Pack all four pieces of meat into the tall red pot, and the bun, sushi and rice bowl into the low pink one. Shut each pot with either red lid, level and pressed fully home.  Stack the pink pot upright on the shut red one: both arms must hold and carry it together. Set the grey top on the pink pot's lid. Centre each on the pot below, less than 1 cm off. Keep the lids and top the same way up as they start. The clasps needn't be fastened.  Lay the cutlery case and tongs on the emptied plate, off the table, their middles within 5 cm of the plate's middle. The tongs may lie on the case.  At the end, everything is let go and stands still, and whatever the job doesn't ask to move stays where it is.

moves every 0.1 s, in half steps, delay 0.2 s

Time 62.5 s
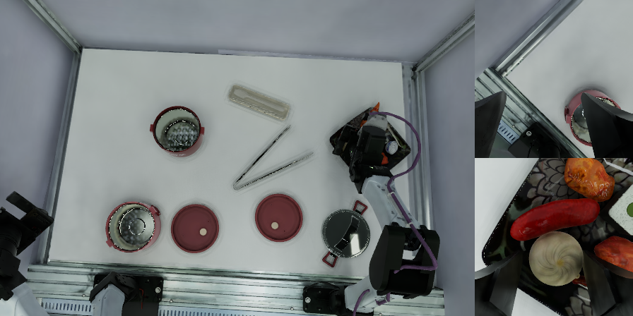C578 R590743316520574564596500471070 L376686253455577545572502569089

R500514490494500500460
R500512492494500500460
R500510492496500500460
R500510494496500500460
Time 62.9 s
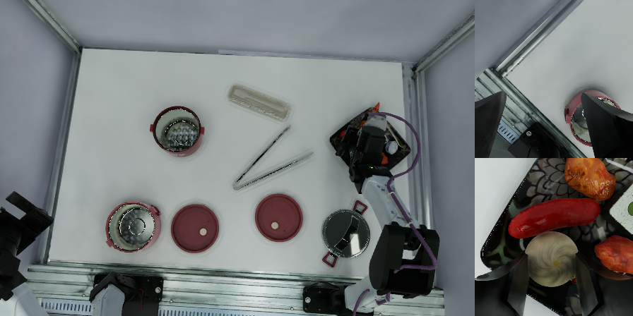C578 R590744316520574564596500471050 L376686253455577545572502569089

R500510492496502500460
R500510492
R500510494
R502510492
R500510492
R500510492
R500510492
R502510492
R502510492
R500510494
R500510494
R500508494
R502510494
R500510494
R500504494
R500498494
R500480494
R500464494
R496440492496498500490
R492416490
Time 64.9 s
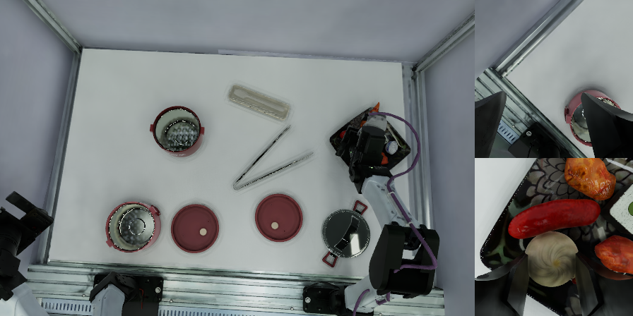C578 R589744316520574564596500471050 L376686253455577545572502569089

R473392489500494500490
R460376492506490500490
R436374495512482499490
R420386494514478499490
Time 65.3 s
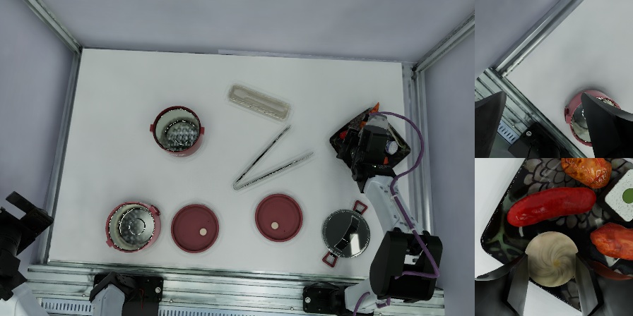C578 R589740312519579559596499471050 L376686253455577545572502569089

R422404494514478499490
R419422490512476499490
R417436484510474500490
R413446476510474502490
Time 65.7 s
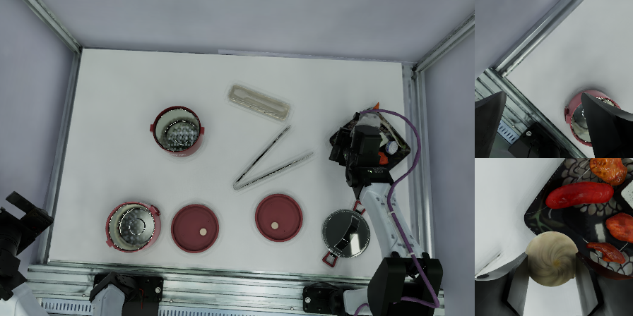C578 R578729310513577562598499480050 L376686253455577545572502569089

R407452473508472502490
R407454473510470502490
R409456474510472502490
R407458475512470501490
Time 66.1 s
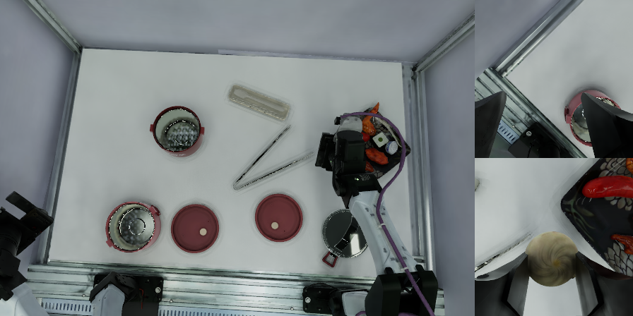C578 R565726306505577564600499493050 L376686253455577545572502569089

R407456475512470501490
R407456477512470503490
R407454477514470503490
R407454477514470505490
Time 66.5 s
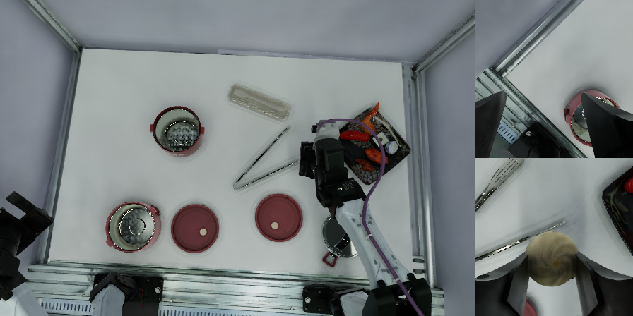C578 R551726300496577564600499508050 L376686253455577545572502569089

R407456477512470505490
R405454479514470505490
R403452481514470505490
R403452481514470507490
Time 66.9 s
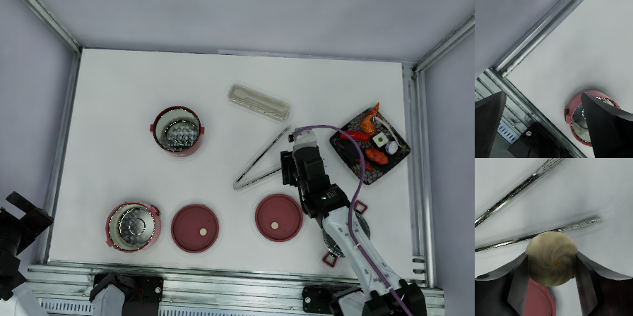C578 R538725295486576563597500522050 L376686253455577545572502569089

R401450481514470507490
R401448483514470509490
R399446487516470509490
R395444489516470509490
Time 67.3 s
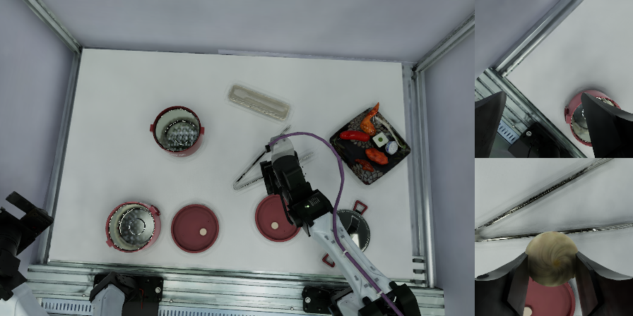C578 R525725289477577560593500536050 L376686253455577545572502569089

R392440493517472511490
R390442495517472511490
R390450493515472511490
R391454489513472511490
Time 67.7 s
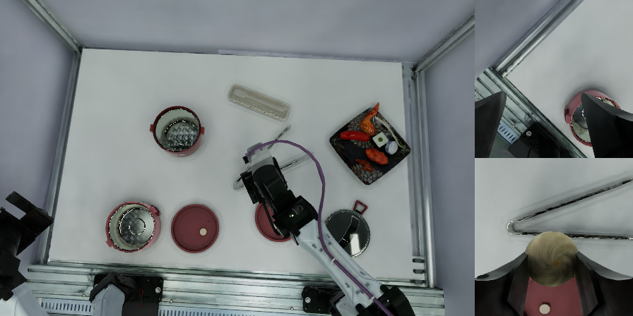C578 R512723284468575557587500549050 L376686253455577545572502569089

R391452489513472511490
R387448489513474513490
R385446490513474513490
R387448487513474513490
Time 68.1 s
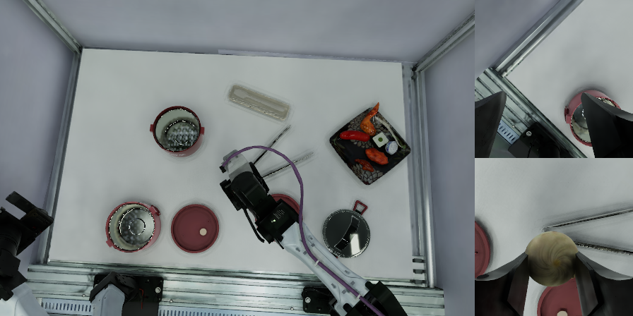C578 R499723280460575553580500560050 L376686253455577545572502569089

R389448483513474511490
R391446481511476511490
R391444481511476511490
R391442479509476512490
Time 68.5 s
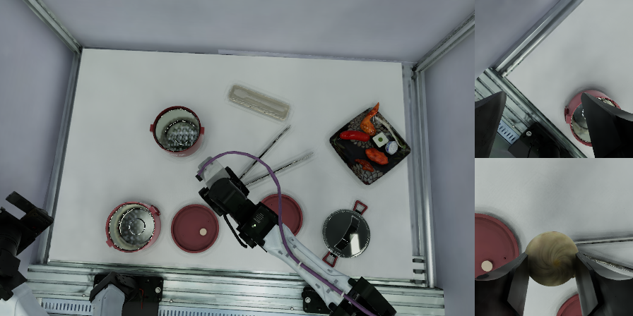C578 R485721276452573549572500570050 L376686253455577545572502569089

R395446475508476510490
R397446473506478510490
R398446471506478508490
R398446471506478508490
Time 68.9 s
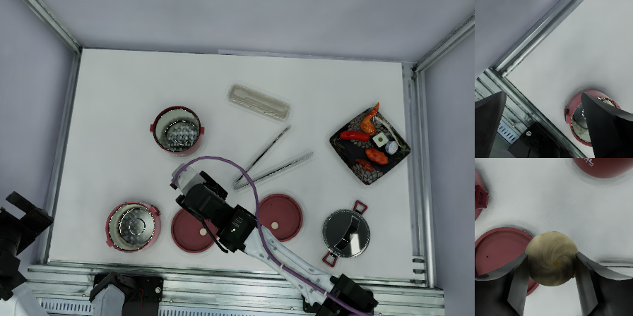C578 R470718272446571545564500577050 L376686253455577545572502569089

R398444471506478508490
R400448467504478508490
R400450465504480508490
R404452465504480508490
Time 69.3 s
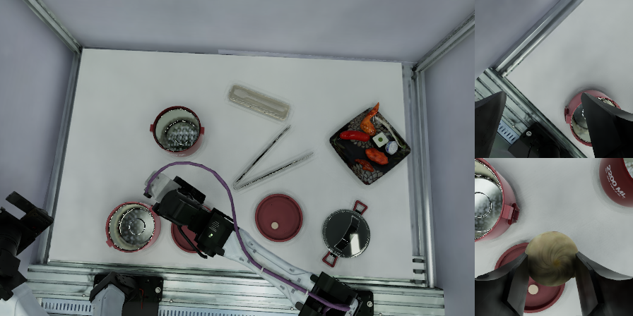C578 R456715268440569540556500583050 L376686253455577545572502569089

R404458463504480508490
R404464463504480510490
R406468465504482510490
R408478462505482512490
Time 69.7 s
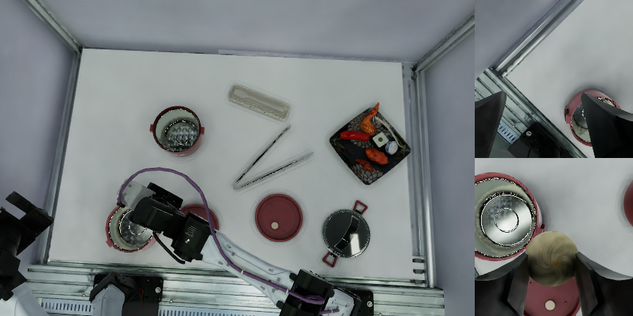C578 R442713264436568535548500588050 L376686253455577545572502569089

R408484462507482514490
R412488464507482516490
R416492468507484516490
R425492474507486518490
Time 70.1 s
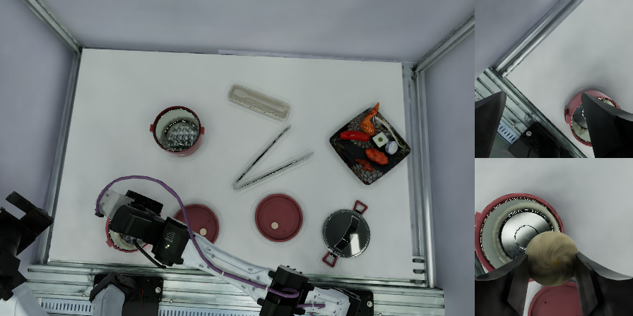C578 R429716259432567531542500591050 L376686253455577545572502569089

R433486479507488520490
R441476483509490522490
R443464489509492524490
R448456493509492524490
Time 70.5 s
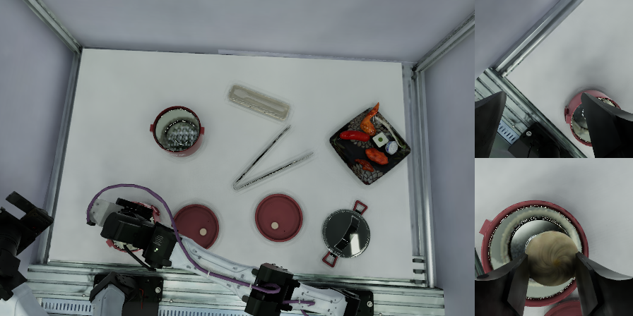C578 R422725255431567527537500593050 L376686253455577545572502569089

R452454494509494524490
R454456494509494522490
R456458494507494522490
R460458494507494520490
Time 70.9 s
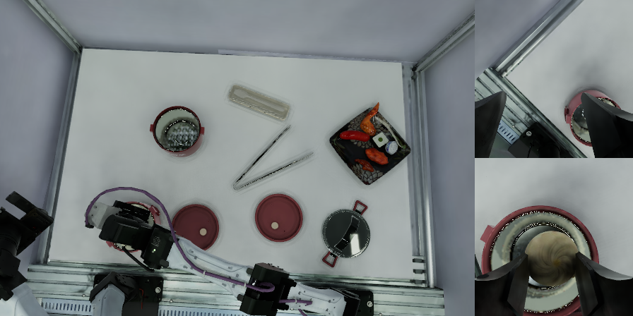C578 R419728254430566527535500594050 L376686253455577545572502569089

R464460494507494518490
R466460494507494518490
R468456494507494518490
R468456494507496518490
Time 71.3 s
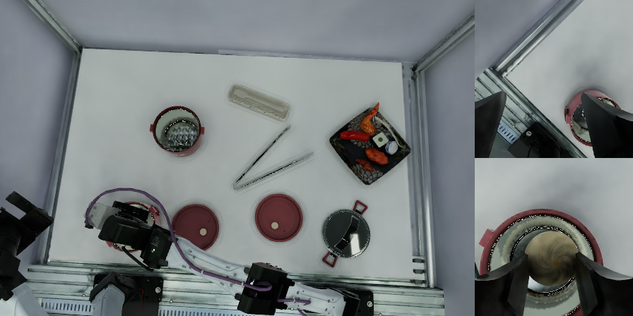C578 R418730254429565527535500594050 L376686253455577545572502569089

R472458493505496516490
R474460491505496514490
R474460493505496514490
R474460493505496514490
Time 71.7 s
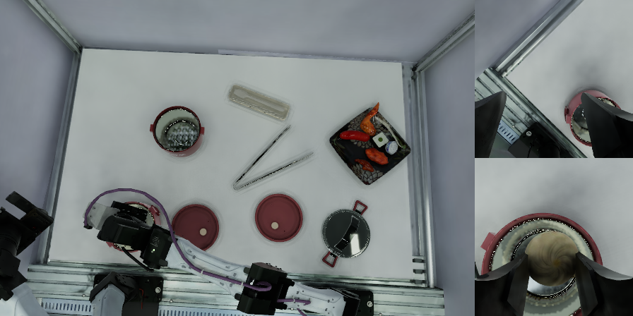C578 R417729254428563527535500594050 L376686253455577545572502569089

R474460493505496514490
R474458493505496514490
R474456493505496514490
R476456493505496514490
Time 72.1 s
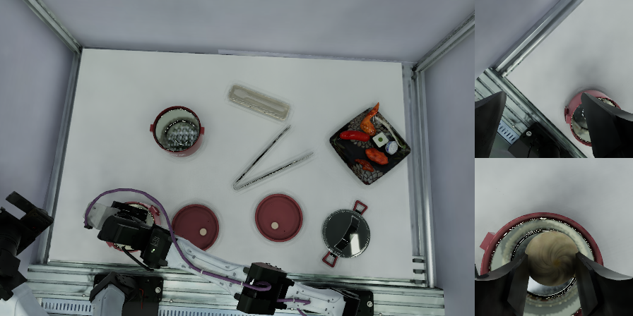C578 R417729254428564527535500594050 L376686253455577545572502569089

R478460495505496514490
R480462497505496512490
R480462497505496512490
R482464497505496512490
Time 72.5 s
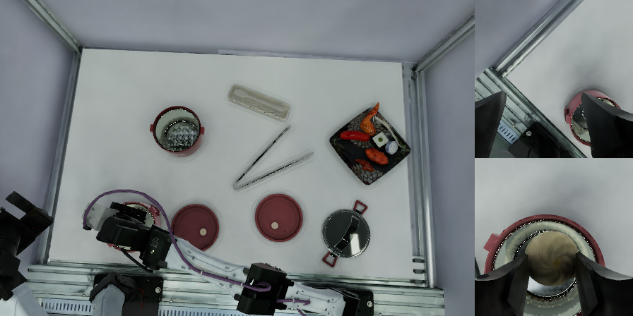C578 R416729254427563527534500594050 L376686253455577545572502569089

R482464497503498512490
R482464497503498512490
R482466497503498512490
R482466497503498512490
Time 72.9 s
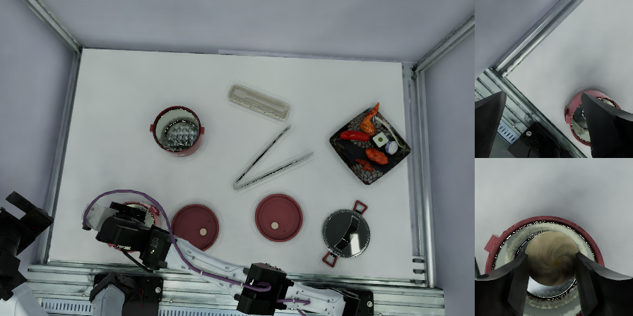C578 R416728254427562527534499594050 L376686253455577545572502569089

R482466497503498512490
R484466497502498510490
R484466497502498510490
R486468497502498510490
R484468497502498510490
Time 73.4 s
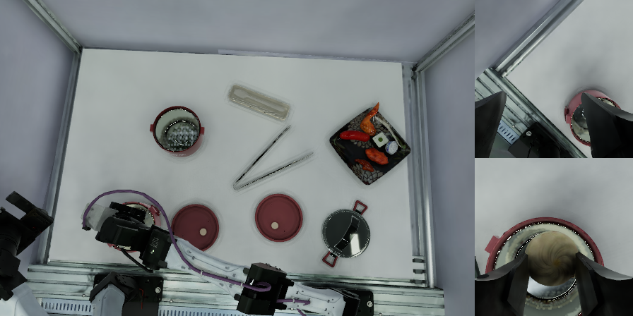C578 R415728254426562527534500594050 L376686253455577545572502569089

R486468497502498510490
R486468497502498510490
R486470497502498508490
R488470497502498508490
R488470497502498508490
R488470497502498508490
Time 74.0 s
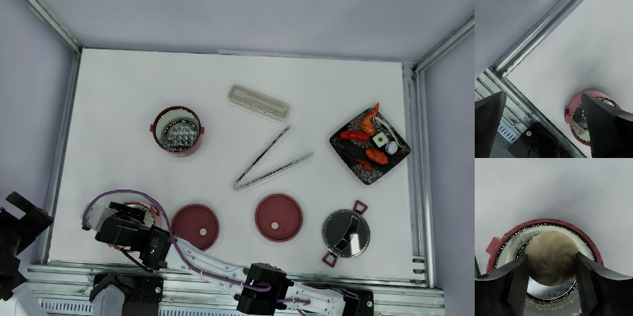C578 R415728254426561527534500594050 L376686253455577545572502569089

R488470497502498508490
R488470497502498508490
R488470497502498508490
R488472497502498508490
R490474498502498508490
R492480500
R496484500
R498486502
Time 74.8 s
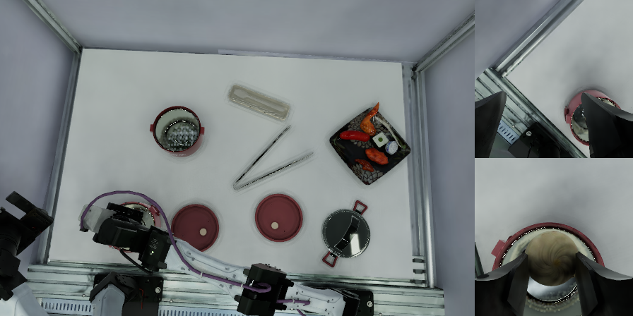C578 R414726253424560527533500594050 L376686253455577545572502569089

R498486502
R500486502
R500486502
R500488502
R500492500500500500490
R500498498500500498490
R500512496498500494490
R504532492498498490490
R508560492495498486490
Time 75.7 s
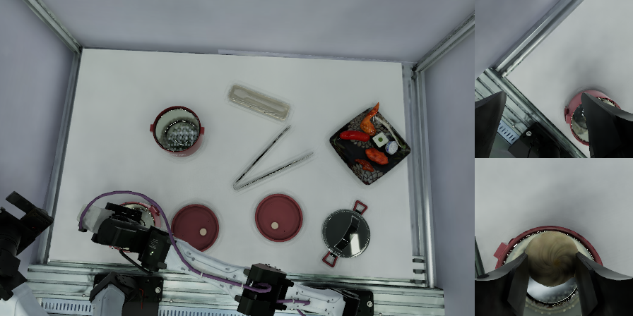C578 R413724253423558527533500594050 L376686253455577545572502569089

R516578491495500482490
R516576493495500482490
R516562495495500484490
R516556497495500486490
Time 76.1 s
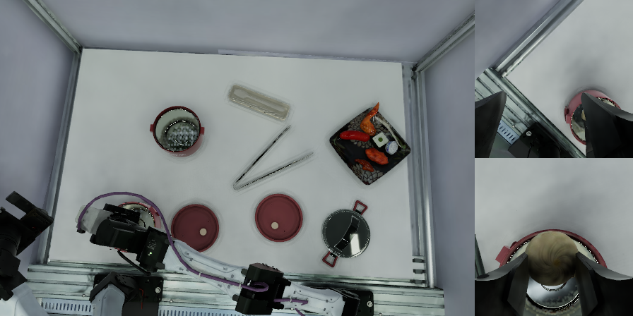C578 R412727253423559526532500595050 L376686253455577545572502569089

R516550497497500488490
R514546497498500490490
R514548497498500490490
R514550499498500490490
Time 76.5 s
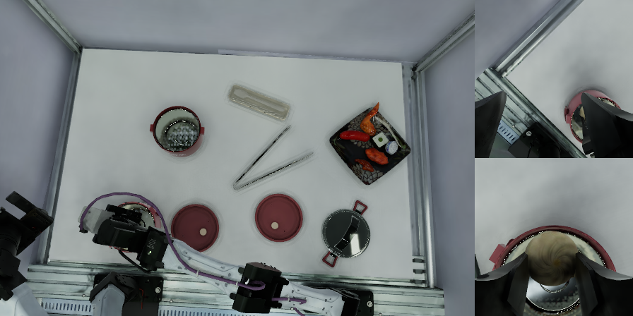C578 R412731252425561525532500595050 L376686253455577545572502569089

R512552499498500490490
R512554499498500490490
R512550499498500490490
R512544497498500492490
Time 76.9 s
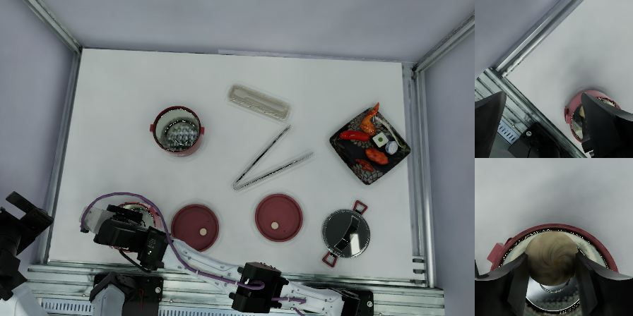C578 R412733252425561525532500595050 L376686253455577545572502569089

R512538499498500492490
R512534499498500492490
R510530500498500492490
R510530500498500494490
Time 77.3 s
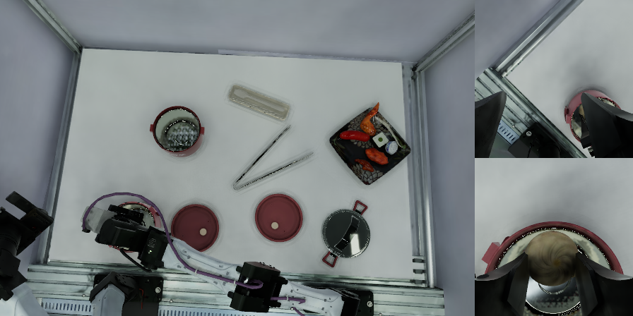C578 R412735252426562525532500595050 L376686253455577545572502569089

R510530500498500494490
R510528500498500494490
R512528499500500494490
R512528499500500492490
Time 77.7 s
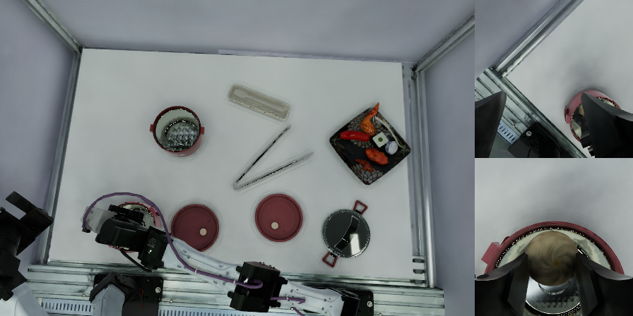C578 R412735252426562525532500595050 L376686253455577545572502569089

R512528499500500492490
R512524499500500494490
R510524500498500494490
R512524499498500494490
R512524499498500494490
R512524499498502494490
R512524499500502494490
R512524499500502494490
R512524499500502494490
R510522500500502494490
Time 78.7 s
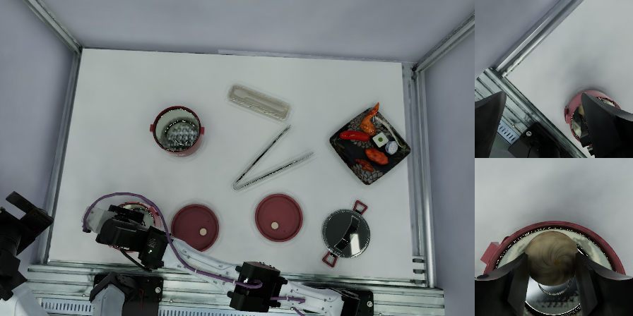C578 R412736252426562525532500595050 L376686253455577545572502569089

R510520502500502494490
R510518502500502494490
R510516502
R510516502
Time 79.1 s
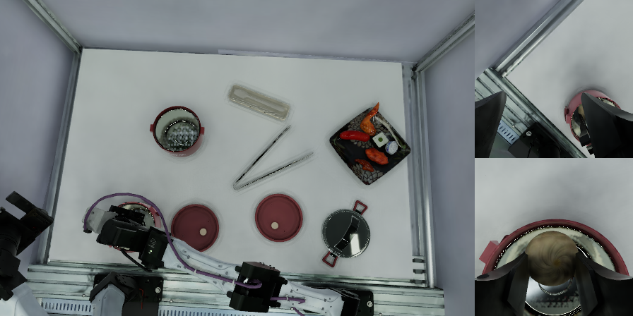C578 R413737252426563524532500595050 L376686253455577545572502569089

R510516502
R510516502
R510516502
R510516502
R510516502
R508514502
R506510502
R504506502
R504508502
R504508502
